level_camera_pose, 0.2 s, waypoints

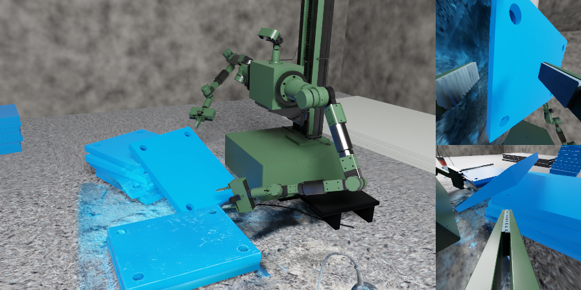R -130 696 2247, -28 44 -85, -95 -1 31, 0. L 22 873 1644, -82 38 43, -34 -92 18, 83. Camera 965, 0 34 94, 100 0 0
R467674812472544415405499531000 L505718661418538543466408518083

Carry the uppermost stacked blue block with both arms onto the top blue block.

R471675811473544414404479519000
